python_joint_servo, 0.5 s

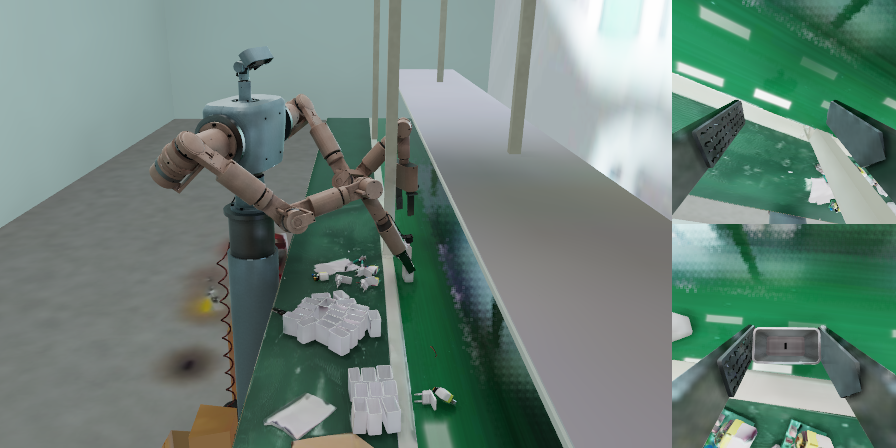R joints -46 114 53 -54 2 73 20, 539 82 54, 45 23 -86, 41 -91 -3, 56. L joints -128 -106 85 -105 24 137 -29, 440 422 130, 6 0 -100, 66 -75 4, 82. Camera 942 -1739 873, -32 88 -34, 94 34 0
right.servo_j([-0.806, 1.985, 0.928, -0.945, 0.034, 1.271, 0.356])
right.gripper.move(0.056)
left.servo_j([-2.241, -1.851, 1.486, -1.824, 0.421, 2.389, -0.503])
left.gripper.move(0.082)

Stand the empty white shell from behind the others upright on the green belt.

right.servo_j([-0.786, 1.974, 0.908, -0.920, 0.058, 1.258, 0.350])
right.gripper.move(0.051)
